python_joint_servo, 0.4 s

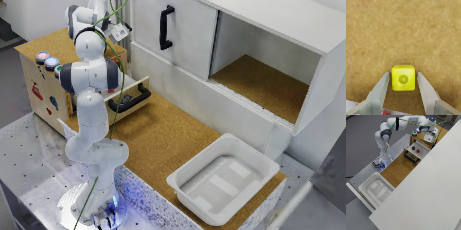R joints 38 -2 11 -103 13 108 -11, 469 -348 256, 26 5 -96, 21 -98 1, 48. Camera -920 620 1294, 49 -58 -65, -73 -68 5
arm.servo_j([0.662, -0.035, 0.186, -1.792, 0.228, 1.891, -0.188])
arm.gripper.move(0.048)

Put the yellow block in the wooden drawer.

arm.servo_j([0.661, -0.024, 0.188, -1.778, 0.226, 1.879, -0.185])
arm.gripper.move(0.020)
